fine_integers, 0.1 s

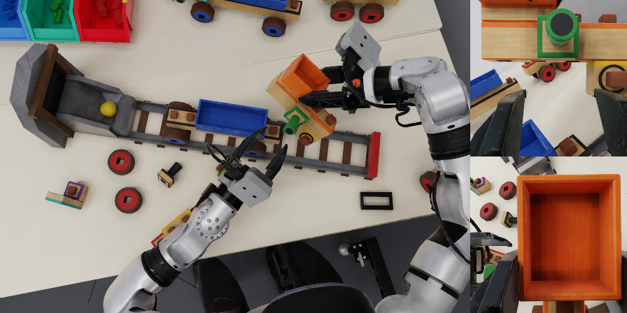R 368 -100 221, 30 78 -54, 73 -56 -40, 52. L 308 -31 168, 67 -74 5, -68 -64 -36, 43. Camera 138 62 822, 23 -4 -97, -17 -98 0
36839,-10042,22135,-21233,-7844,-8148,5194,30753,-3116,16796,16160,-11049,20069,4316

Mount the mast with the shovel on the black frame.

36941,-10214,21967,-21375,-7805,-8179,1090,29435,450,17774,16510,-10608,19876,4358
